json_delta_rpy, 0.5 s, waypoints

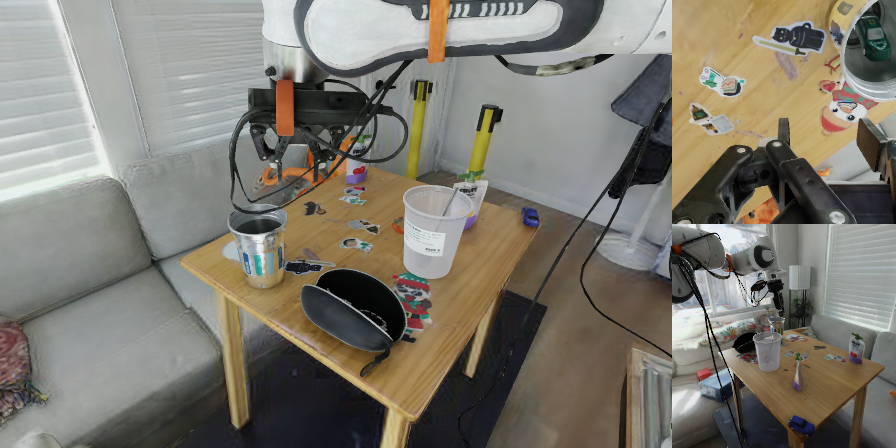R 709 147 179, 16 -15 -98, 77 64 3, 54. Camera 338 592 441, 47 -71 -53, -83 -56 1

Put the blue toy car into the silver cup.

{"arm": {"position": {"x": -128.0, "y": -185.9, "z": 35.1}, "rotation": {"roll": 15.5, "pitch": 14.3, "yaw": -4.5}}}
